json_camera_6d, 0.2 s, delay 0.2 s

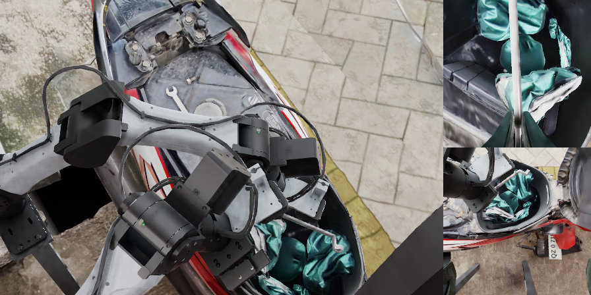R 26 121 968, 42 16 89, 52 76 -38, 98. L 104 117 1277, 24 54 81, -37 82 -44, 8. Camera 1444, 0 -44 -90
{"right": {"position": [0.026, 0.121, 0.968], "rotation": [0.742, -0.625, -0.243, 0.519, 0.765, -0.382], "gripper": 0.098}, "left": {"position": [0.104, 0.117, 1.277], "rotation": [0.899, 0.193, -0.392, -0.366, 0.823, -0.435], "gripper": 0.008}}

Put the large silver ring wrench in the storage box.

{"right": {"position": [0.026, 0.121, 0.968], "rotation": [0.742, -0.625, -0.244, 0.519, 0.765, -0.382], "gripper": 0.098}, "left": {"position": [0.121, 0.154, 1.332], "rotation": [0.954, 0.090, -0.286, -0.213, 0.873, -0.439], "gripper": 0.000}}
